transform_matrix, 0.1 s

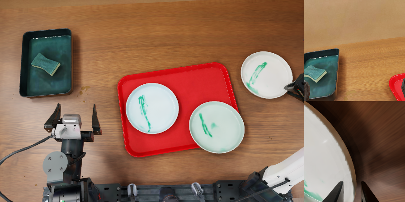R 335 -445 32, 28 30 -91, -64 -65 -41, 20. L 242 258 185, 100 -2 -9, -3 -100 -9, 97. Camera 41 43 888, 30 0 -95, -3 -100 -1
right matrix: 0.719 -0.637 0.279 0.335 -0.695 -0.654 0.298 -0.445 -0.007 -0.409 -0.913 0.032; gripper: 0.020
left matrix: 0.090 -0.031 0.995 0.242 -0.088 -0.996 -0.023 0.258 0.992 -0.086 -0.092 0.185; gripper: 0.097

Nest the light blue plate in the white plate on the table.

right matrix: 0.719 -0.629 0.296 0.339 -0.695 -0.665 0.274 -0.450 0.024 -0.402 -0.915 0.048; gripper: 0.021
left matrix: 0.089 -0.031 0.996 0.242 -0.088 -0.996 -0.023 0.258 0.992 -0.086 -0.091 0.186
